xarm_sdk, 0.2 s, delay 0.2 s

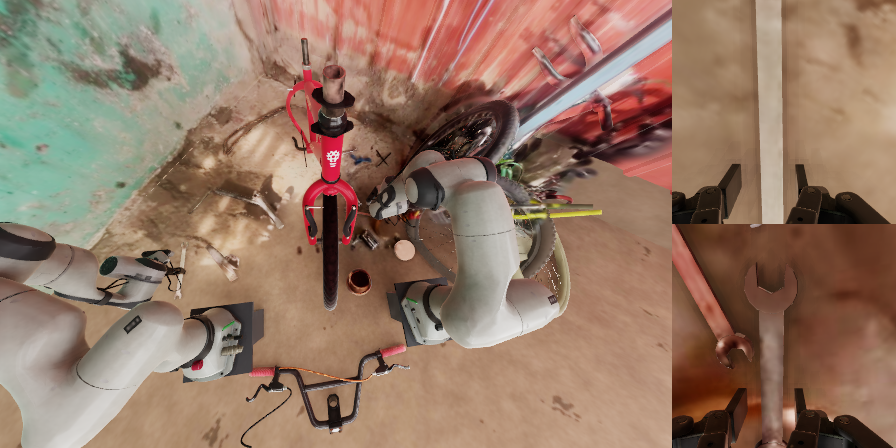R 483 -398 22, -9 -11 -99, 76 -65 0, 40. L 258 759 19, -1 0 -100, 0 -100 0, 46. Camera 102 -11 1106, 30 -9 -95, -12 -99 6
right.set_servo_cartesian([483.2, -397.9, 21.5, -179.8, 8.1, 49.7])
right.set_gripper_position(392)
left.set_servo_cartesian([257.6, 758.5, 19.2, 179.9, 0.4, -0.3])
left.set_gripper_position(446)

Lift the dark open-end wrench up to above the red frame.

right.set_servo_cartesian([484.1, -397.8, 10.0, -179.9, 7.2, 48.7])
right.set_gripper_position(393)
left.set_servo_cartesian([270.7, 758.8, 113.1, 179.9, 0.0, -0.3])
left.set_gripper_position(433)
